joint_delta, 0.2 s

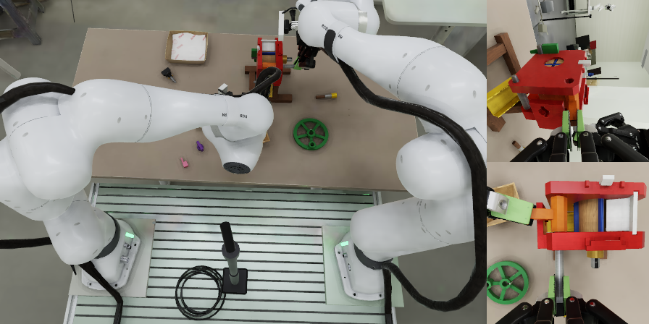R joints 7 -6 14 -121 18 120 -77, 491 -165 188, -1 25 -97, 100 2 0, 10. L joints -56 3 -4 -132 117 127 129, 447 -77 188, 95 -23 -19, 19 0 98, 12. Camera -204 -17 1076, 38 0 -92, 4 -100 1

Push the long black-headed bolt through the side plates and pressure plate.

R502505505505499502507490 L500500500500500500500488
